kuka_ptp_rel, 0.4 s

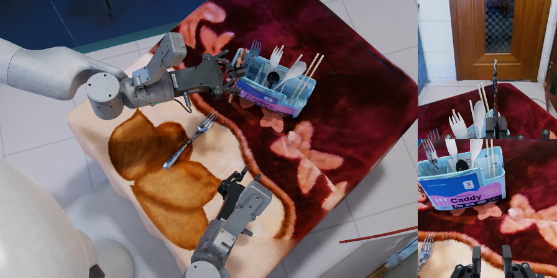R joints 57 58 -115 -120 71 -22 -45, 394 -92 164, 81 39 -44, 37 -92 -13, 22. L joints -20 44 60 -111 -45 -5 32, 491 72 258, 92 -37 -10, -36 -93 6, 4. Camera 218 -186 1020, 18 23 -96, 79 -61 0

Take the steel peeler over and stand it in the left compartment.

R: PTP_REL {A1 8.05, A2 5.34, A3 3.93, A4 -4.64, A5 17.84, A6 17.21, A7 -2.65}
R: GRIP(21.9)
L: PTP_REL {A1 1.57, A2 -10.10, A3 -2.08, A4 4.60, A5 9.67, A6 2.08, A7 14.99}
L: GRIP(0.0)
